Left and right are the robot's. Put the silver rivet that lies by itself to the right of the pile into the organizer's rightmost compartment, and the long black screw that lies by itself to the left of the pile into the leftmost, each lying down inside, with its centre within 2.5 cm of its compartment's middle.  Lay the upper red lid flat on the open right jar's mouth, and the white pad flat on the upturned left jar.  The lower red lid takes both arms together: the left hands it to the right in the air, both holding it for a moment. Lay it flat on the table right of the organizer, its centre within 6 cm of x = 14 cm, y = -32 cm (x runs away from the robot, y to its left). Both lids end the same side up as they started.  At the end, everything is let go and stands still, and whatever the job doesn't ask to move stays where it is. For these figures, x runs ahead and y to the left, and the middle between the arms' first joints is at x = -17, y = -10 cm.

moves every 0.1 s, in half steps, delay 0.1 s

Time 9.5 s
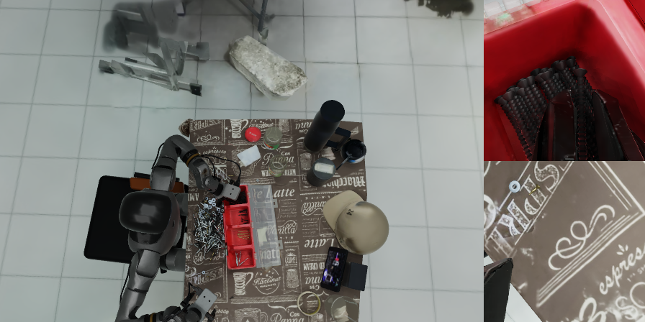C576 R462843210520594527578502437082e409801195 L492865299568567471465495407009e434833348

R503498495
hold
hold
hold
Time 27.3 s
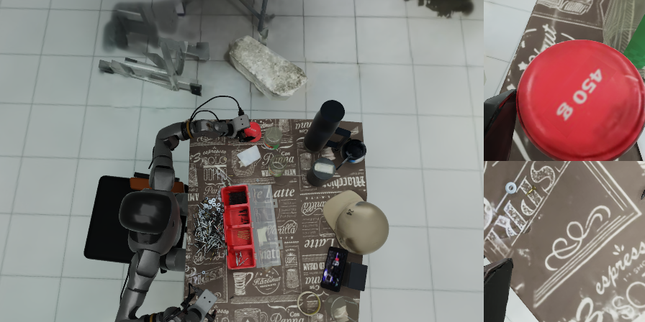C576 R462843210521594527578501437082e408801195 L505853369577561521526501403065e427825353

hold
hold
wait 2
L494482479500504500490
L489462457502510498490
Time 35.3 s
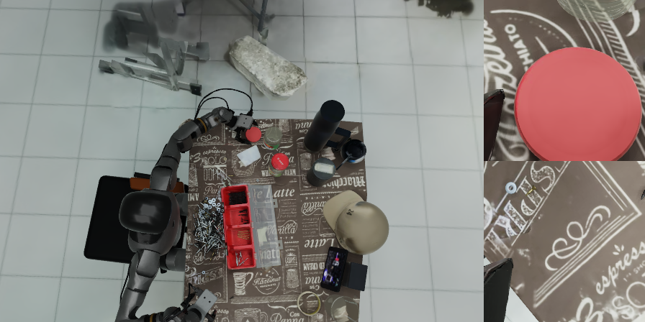C576 R462843210521594527578501437082e408801195 L507869368574562474467499405075e440825351

L496504501502500502485
L498504500500500502492
L498504500500500502492
L496504503500500502492
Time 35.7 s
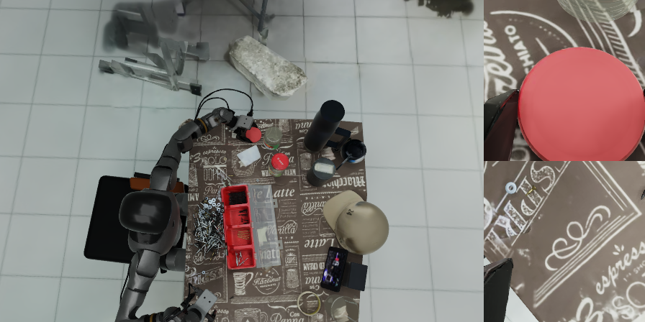C576 R462843210521594527578501437082e408801195 L508869368574562474468500405064e440826351

L496486501
L496466499
L496440499
L503418495
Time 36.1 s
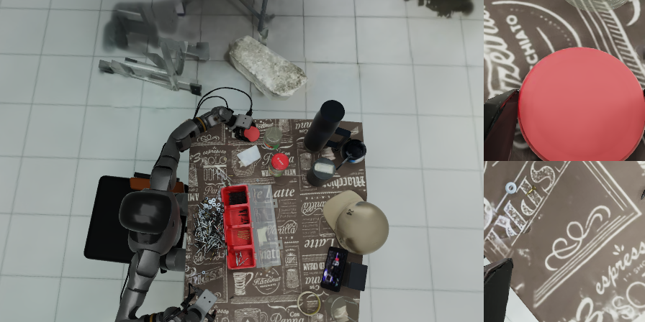C576 R462843210521594527578501437082e408801195 L505867369572565475467500406064e439824352

L505418495497500492490
L505430493497500492490
L505456495497498494490
L510470496497498494490
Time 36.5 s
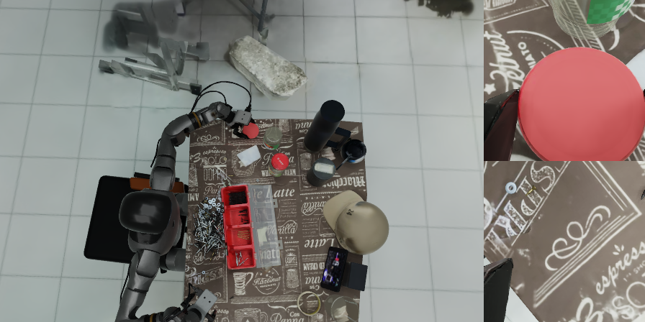C576 R462843210521594527578501437082e408801195 L504857369572565475467500406064e434819355

L508482499
L506486501
L506486501
L507488503
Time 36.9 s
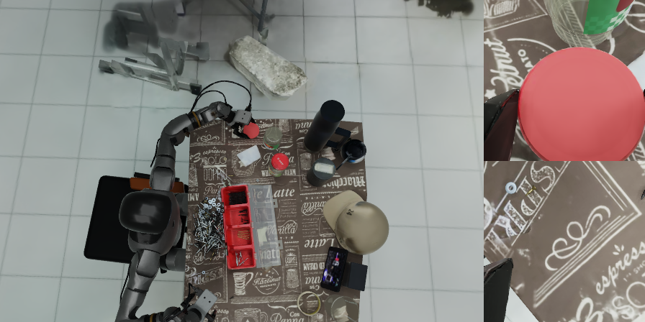C576 R462843210521594527578501437082e408801195 L505855368572564475467500405064e434818355

L504490501
L502494502
hold
hold
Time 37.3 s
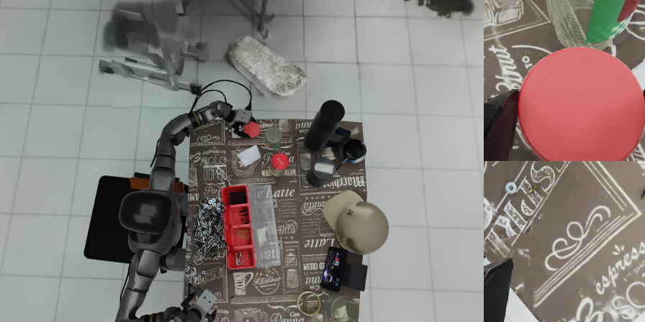C576 R462843210521594527578501437082e408802195 L505854369573563475468500405064e434818355

hold
R512500514500490488500 L493496481500508500490
R525500530502480475500 L487492460500516502490
R543500552503464459500 L486482425497528505490
R552500566502454449500 L492474402493534505490
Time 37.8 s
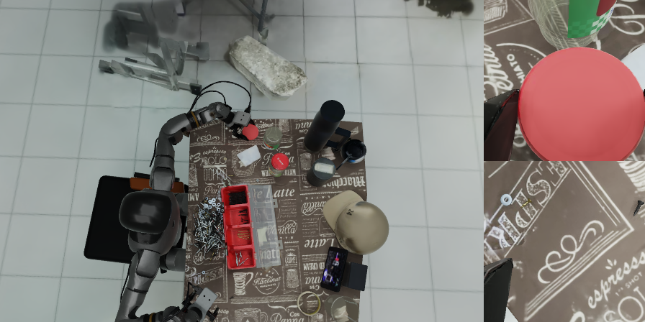C576 R465843212528591530581495441082e408804195 L504854365571564471462499407064e432817355

R555498576498446441500 L495470385491538508490
R554498580496444438500 L498472379491540510490
R550494583495444436484 L500474378493538509490
R546492584495446436484 L498478379495536509490
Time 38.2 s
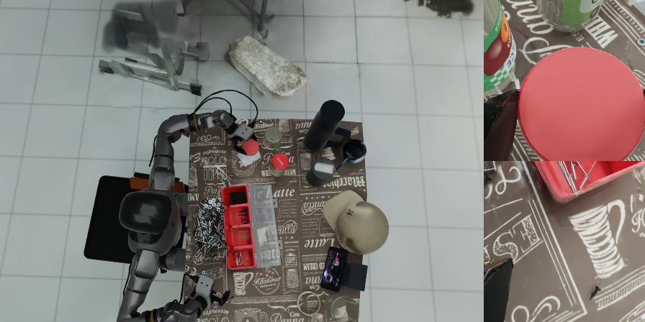C576 R475842224548578541587464467079e408811196 L504848346560565454442495418064e432813356

R540490585497448436475 L496482379497534507490
R538492583497450436483 L495484381499532506490
R533492580500452437481 L493486382498530502490
R529492578502452437489 L489486382500528502490
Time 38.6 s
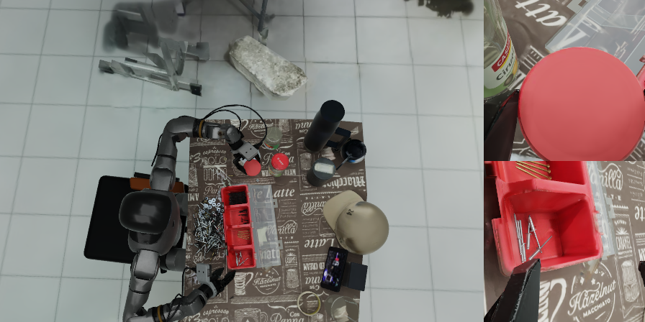C576 R484839238561556556571430491049e411819198 L505842324548565441426493433064e438811355

R523490575504452440494 L483488383502528500490
R519488576507450442500 L480488382502528498490
R516488572509450444500 L476492382502526498490
R513488569513450445500 L477488384503526495490
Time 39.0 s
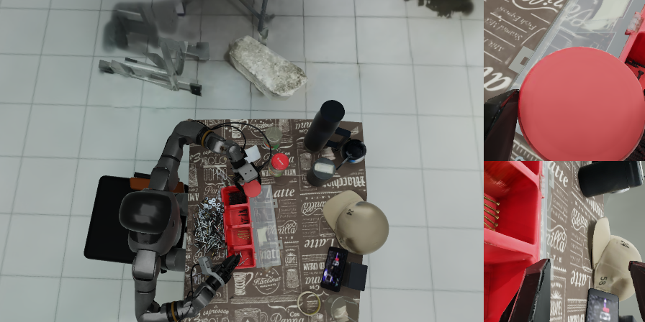C576 R490836250561530574540408504041e420828202 L503837303540563433416498446064e447812353

R510492563512450451500 L476490390504526499490
R508492561513448455500 L479492398504526499490e572526447
R505496552509458466500 L485498421504520501490e559518452
R501500544506466475500 L492500440504514501490
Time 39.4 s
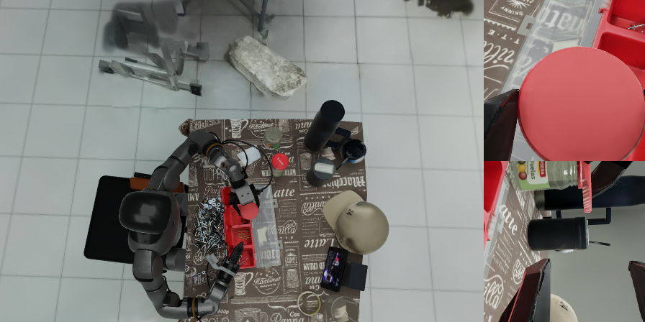C576 R494833260543506590509400503041e433833207 L500833283530561427408500461064e458816346

R496502525504480487500 L502502473506506499490
R498496512501490494500 L502502488
R497492505501496496500 L504502497
R497486507503496495500 L506498497
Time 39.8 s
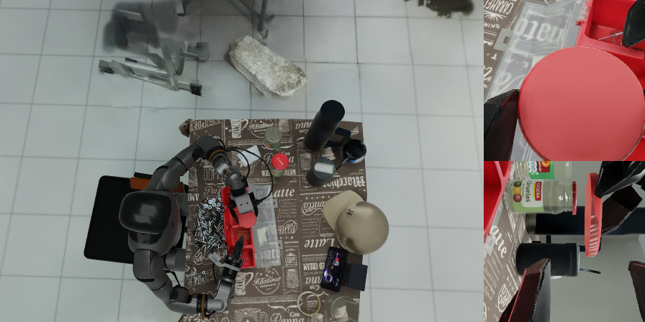C576 R494835264534503594502400502041e440833211 L498833278526563427406499466064e462817342

R497486507503496495500 L506496497
R497486509 L506496497
R499488506 L504498497
R499492506
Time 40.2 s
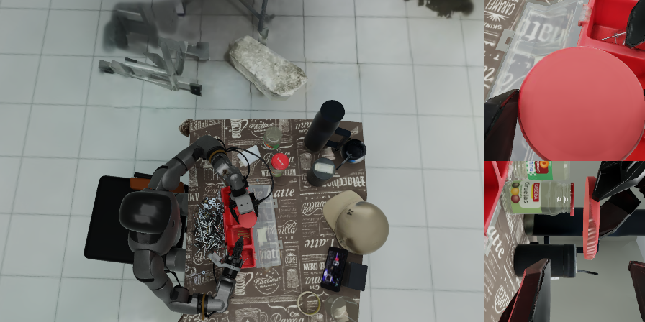C576 R494834264533502594501400502041e440833211 L499833278527563427406500466064e463817342

R497494505
R498498502
hold
hold
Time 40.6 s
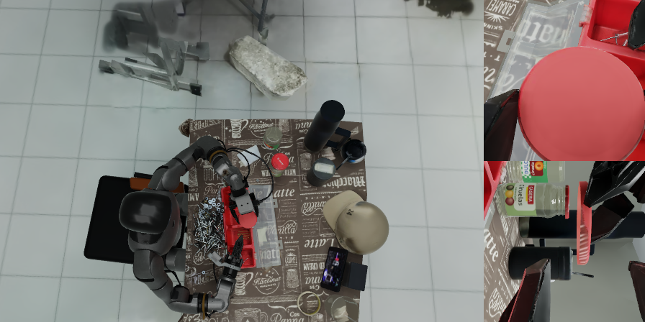C576 R494833265532500595500400500041e441833211 L499833278527563427406500466064e463817341

hold
hold
R510502521498496500500
R519502543498490500500
R521504551498490500500
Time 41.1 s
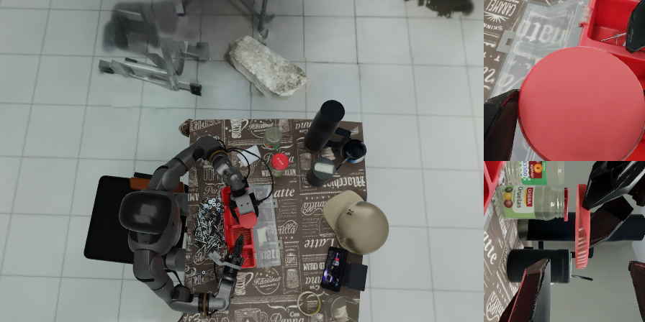C576 R494832267530500595499400500041e442833212 L499833278527563427406500466064e463817341

R518510546498494502500
R512508535
R509504527
R504504513
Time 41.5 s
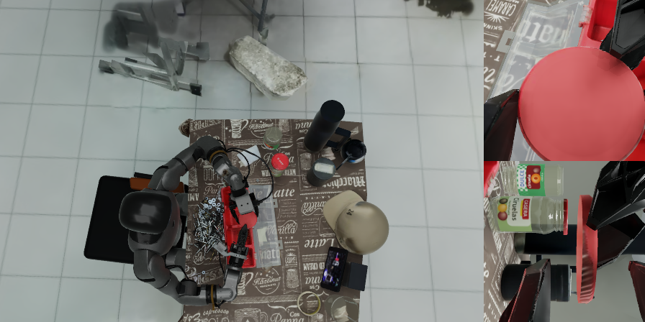C576 R497833274526500596500400500041e447833217 L499833278527563427406500466064e463817341

R503502508
R501500504500500500460
R501500504500500500460
R500500502500500500474
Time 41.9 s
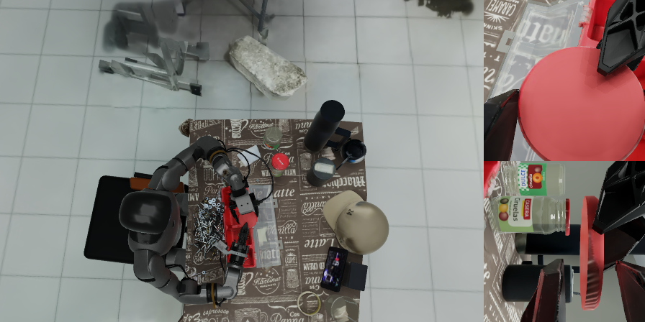C576 R498833276527501596500400501017e448833218 L499833278527563427406500466064e463817341

R500500502500500500493
R500500502500500500494
R500500502500500500494
R500500502500500500494
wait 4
L500500498498500500519
L500500498498500500519
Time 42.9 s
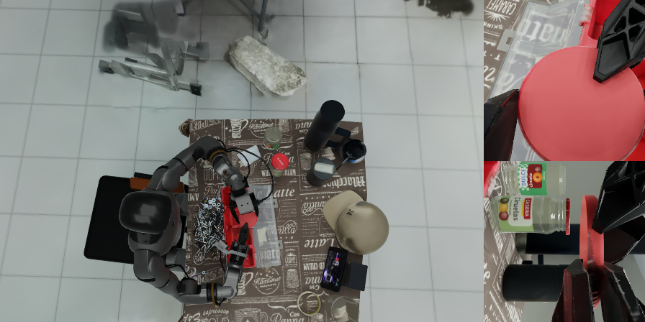C576 R498833276527501596500400501006e448833218 L499833278527563427406500466066e463817341

L500500500500500500513
hold
hold
hold
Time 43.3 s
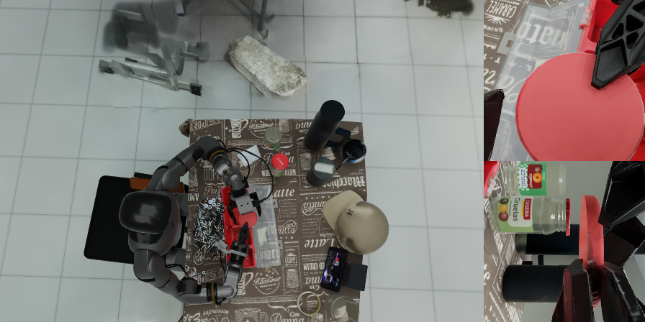C576 R498833276527501596500400501006e447833217 L499833277527563427406500466081e463816342

hold
R501504471494506503494 L491484522
R503508447491514506494 L484466541
R503514406485524509494 L480456562498494500500
R505516384483528509494 L476454565496490501500
R504520368479534510494 L485478571494470499500
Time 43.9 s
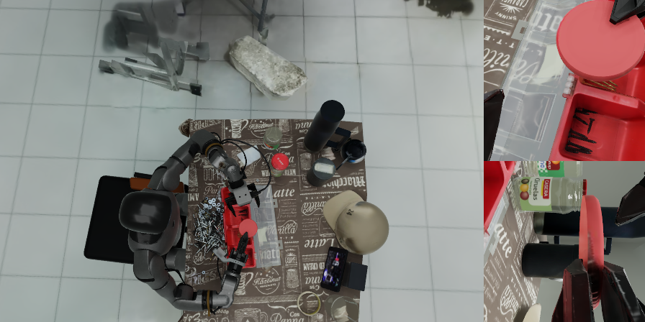C576 R498836265535510593504401509006e443832212 L498828286531564429408502462081e458813347

R500522364481534509494 L496500574493454497500
R496530365482538513494 L507522578493440495500
R496532363480540515494 L514528585495432493500e422536521
R496546363479546520494 L517536590495428493500e423542513
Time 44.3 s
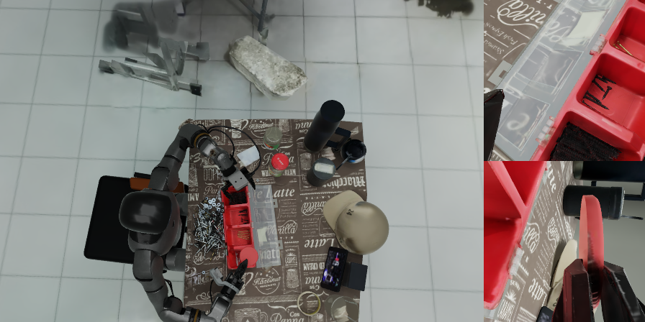C576 R497842241552526581514403521006e434827203 L497832300549563440423499437081e446816352

R495552361477548522494 L515542591495426495500
R494560377479548522494 L513542589495426495500
R494566388477546522494 L505550590498426498500
R494558416483534517494 L498554587500426502500
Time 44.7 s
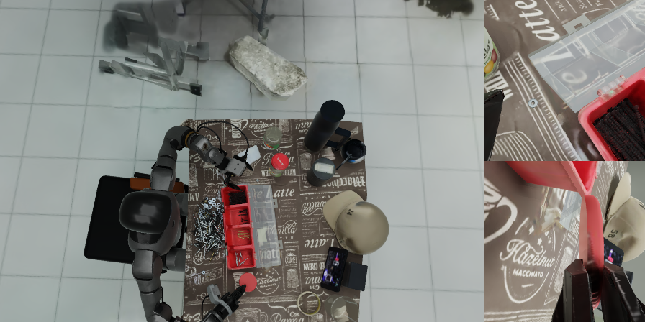C576 R496851221566543562533410527006e427824199 L499841317572561466459498409081e433825352

R495548436484526513494 L494552584502426502500
R495542456489518510494 L486552577502428502500
R494536466491514508494 L481554570502428502500
R496530478495510505494 L484552565504430501500
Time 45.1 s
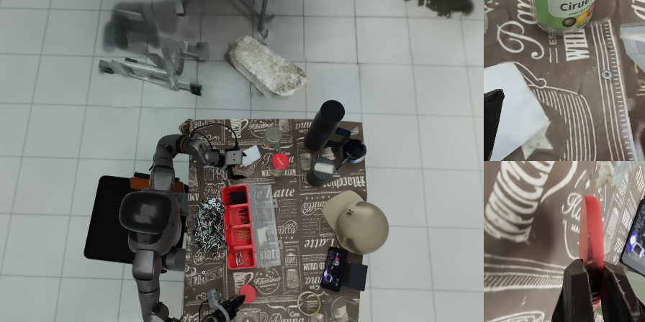C576 R496859212570551549542414529006e424824199 L498850332579561501503498400081e425835347

R495528483497508505494 L486552563504432501500
R494520487499506504494 L496550549504446501500
R492514487499504504494 L502548538504458501500
R494510491 L503530520505478503500
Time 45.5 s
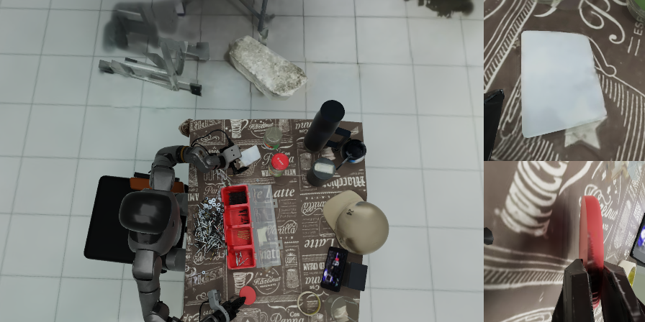C576 R496861211571552547544415529006e425825200 L497859342573561531541498409081e423842339

R494510491 L499518506505492503500
R494508491 L498506498
R494506491 L497504496
R495506493 L495504495
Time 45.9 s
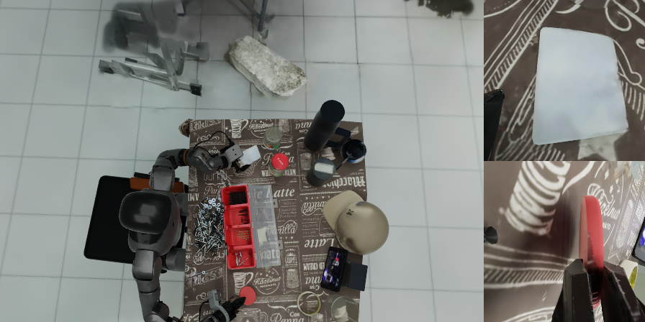C576 R496862210571553546544415529006e424825200 L497861344570561537548499412081e424844337

R497504492 L495504495
R497502494 L497502496
R499500496
hold
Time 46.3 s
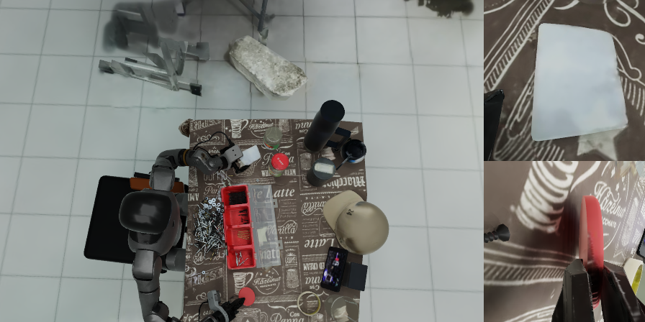C576 R495863210571554546545416529006e424825200 L497862344570561537547500412081e424844337

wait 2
L509514507
L518528511500496500500
L523534514
L522532513
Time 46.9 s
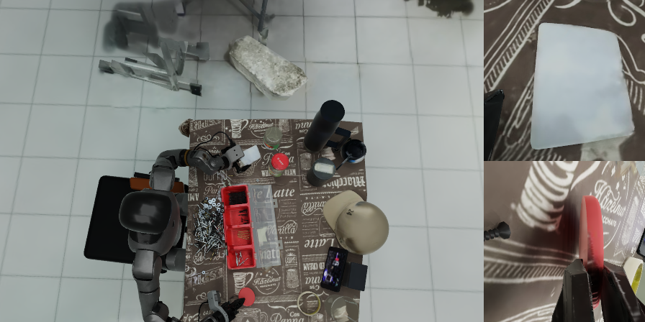C576 R495863210571554545545416529006e424825200 L499864345569561538548501412081e424844337

L518528511
L518524509
L513516506
L511512504
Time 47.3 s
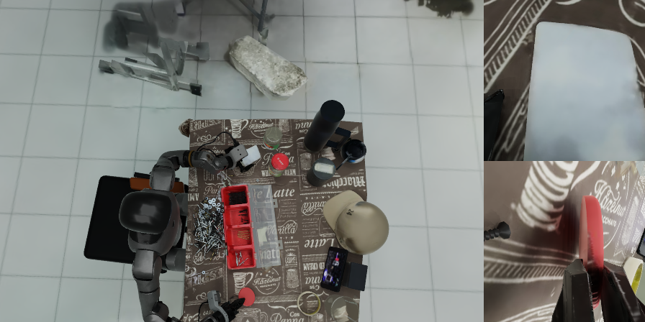C576 R495863210571554545545416529006e424825200 L502869347569562539548501413081e426845336

L507506503
L504506501
R500500500500500500520 L500506500500500502467
R500500500500500500520 L500506500500500502467
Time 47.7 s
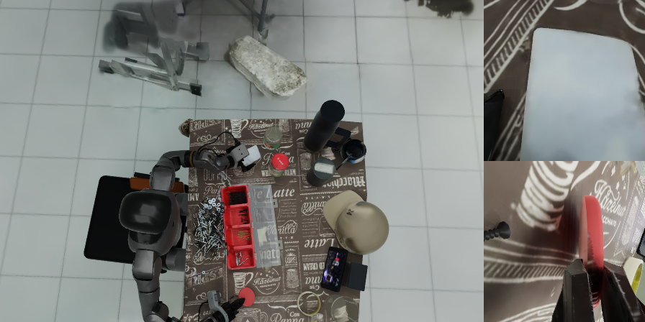C576 R495863210571554545545416529008e424825200 L503869347570561538549500413075e427845336

R500500500500500500516 L498506498498500502479
L498504498498500502490
L498504498498500502490
L498504498498500502490
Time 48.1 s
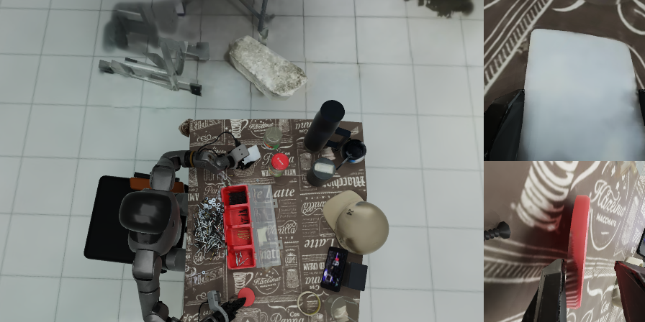C576 R495863210571554545545416529026e424825200 L503869347570560538548500412058e427845336

L498504500
R486500488498500500522 L498486500
R470498477498500500522 L496466501
R459496472498500502513 L496440499
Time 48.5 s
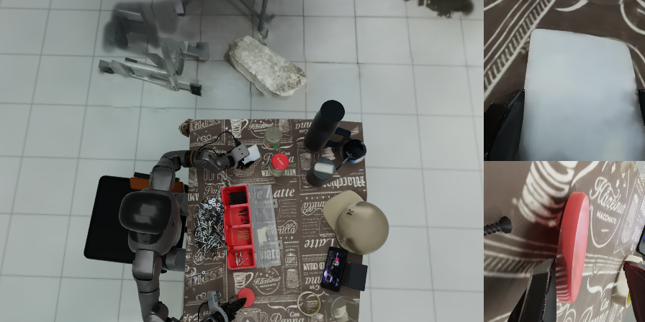C576 R494862208571554545545416530041e423825199 L502869348568562539549501413058e428845337

R460492478 L504416497
R467466483 L503422495499502494490
R471440486 L501436496
R478428491 L501462496
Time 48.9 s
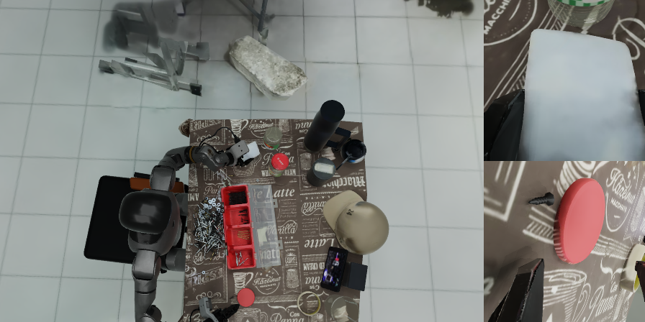C576 R487860203570556543547417531048e419821197 L502858348568562540549502413058e431843338

R483432497505498495500 L503476495
R492458501506500497500 L504488497
R496480503 L506488497
R500494502 L506488497
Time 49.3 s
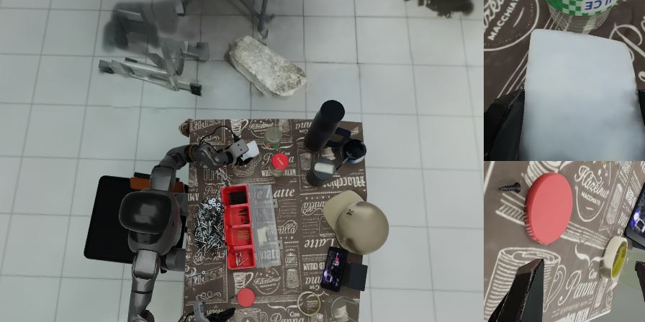C576 R484850202571555544546416530048e415815196 L501856348568562539549502413058e432843339

L506488497
L506490497
L504494499
hold
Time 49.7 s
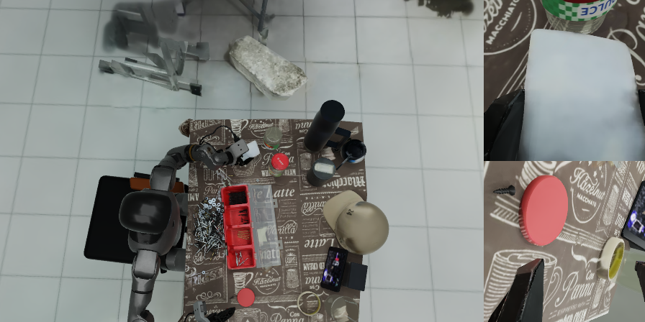C576 R484850202571554545546416530048e415815196 L502855347569561539549501413058e432842339

hold
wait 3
L498472500505510495490
L498442500509520490490
L507404503517536481490
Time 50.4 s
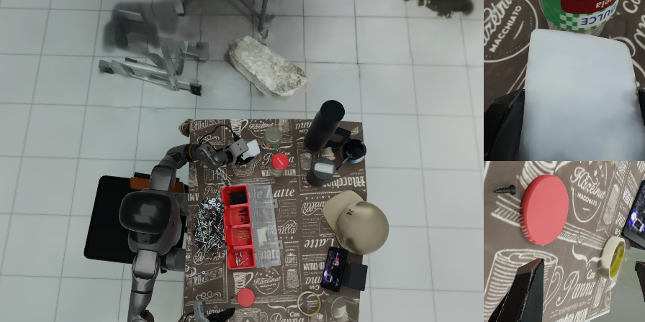C576 R484850202571554545546416529048e415815196 L502851348571559538547501412058e432841341

L517382507520546476490
L549388526518542485490
L574406541510534500490
L590460556495520519490
